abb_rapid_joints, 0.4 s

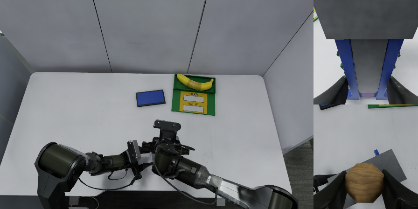R joints 65 101 -79 -32 66 81, 259 -11 203, 50 -4 -86, -10 -99 -1, 38. L joints -22 112 -25 53 -57 -6, 240 43 59, 26 -83 -49, -95 -30 0, 46. Camera 17 27 952, 46 0 -89, 3 -100 2
T_ROB_R: MoveAbsJ [65.1,101.0,-79.5,-31.8,66.3,81.3], vmax, fine, tool0;
T_ROB_R: g_MoveTo 37.7;
T_ROB_L: MoveAbsJ [-22.3,111.5,-25.0,52.7,-56.5,-5.7], vmax, fine, tool0;
T_ROB_L: g_MoveTo 46.0;

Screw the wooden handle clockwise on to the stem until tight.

T_ROB_R: MoveAbsJ [65.3,100.9,-79.5,-32.4,66.3,81.6], vmax, fine, tool0;
T_ROB_R: g_MoveTo 60.3;
T_ROB_L: MoveAbsJ [-22.4,111.4,-25.1,53.0,-55.4,-6.3], vmax, fine, tool0;
T_ROB_L: g_MoveTo 0.1;
